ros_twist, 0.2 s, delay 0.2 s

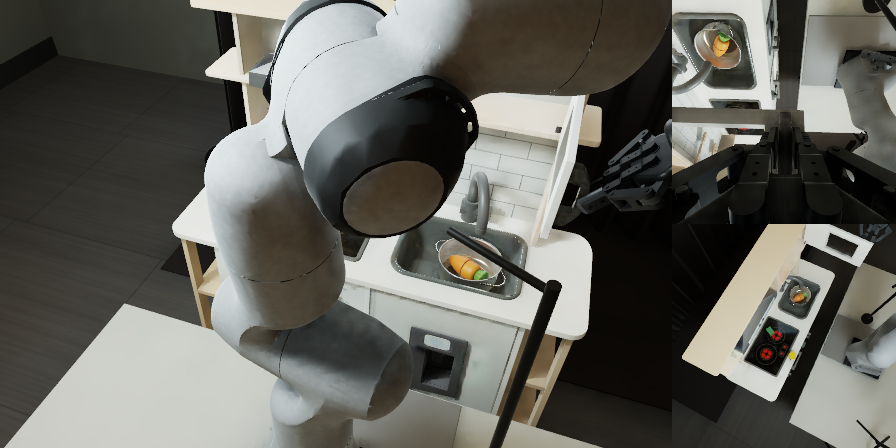R 253 -282 384, 2 64 -77, -100 -1 -3, 13. Camera -378 -174 822, 71 26 -66, 35 -94 0

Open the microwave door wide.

twist: {linear: {x: -0.005, y: 0.000, z: 0.000}, angular: {x: 0.00, y: 0.00, z: -0.02}}
gripper: {position: 0.042}
